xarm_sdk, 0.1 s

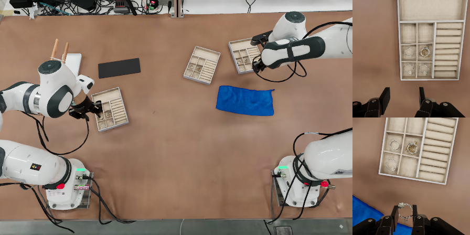R 503 -416 93, 3 0 -100, 35 -94 1, 26. L 239 403 129, -10 -3 -99, 30 -96 0, 50. Camera -113 14 1035, 35 1 -93, -1 -100 -1
right.set_servo_cartesian([503.2, -416.0, 93.4, 179.4, -1.3, 20.8])
right.set_gripper_position(249)
left.set_servo_cartesian([238.5, 403.1, 129.4, -180.0, 6.1, 17.2])
left.set_gripper_position(477)

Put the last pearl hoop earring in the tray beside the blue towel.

right.set_servo_cartesian([567.6, -396.2, 69.2, 179.9, 0.2, 11.5])
right.set_gripper_position(1)
left.set_servo_cartesian([241.9, 401.8, 130.3, -179.7, 6.3, 17.5])
left.set_gripper_position(480)
